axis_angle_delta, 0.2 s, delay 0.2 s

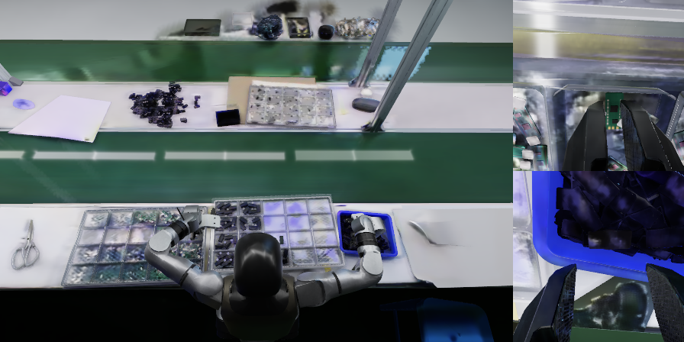R 197 -377 64, -2 1 -100, 11 -99 -1, 41. L 261 226 37, 0 1 -100, -100 -6 0, 9. Camera -132 20 1086, 54 -2 -84, -1 -100 1

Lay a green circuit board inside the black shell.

right position: 0.0 0.0 0.0; rotation: -0.46 0.12 -0.88 0.1; gripper: 4.0
left position: 0.0 -0.1 3.8; rotation: 0.30 -0.74 -0.60 0.1; gripper: 0.0
